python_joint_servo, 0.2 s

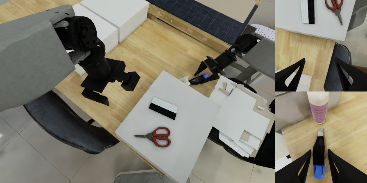R joints -35 -33 46 61 9 13 80, 590 -191 22, -21 54 -81, 93 36 -1, 47. L joints 43 58 -62 -106 -7 12 78, 471 200 169, -15 -26 -95, -87 48 0, 88. Camera 277 169 578, 42 -10 -90, -8 -99 8
right.servo_j([-0.605, -0.570, 0.803, 1.067, 0.152, 0.229, 1.393])
right.gripper.move(0.047)
left.servo_j([0.744, 1.011, -1.089, -1.847, -0.126, 0.209, 1.368])
left.gripper.move(0.088)

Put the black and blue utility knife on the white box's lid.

right.servo_j([-0.617, -0.580, 0.839, 1.070, 0.137, 0.219, 1.376])
right.gripper.move(0.003)
left.servo_j([0.740, 1.014, -1.089, -1.851, -0.128, 0.211, 1.360])
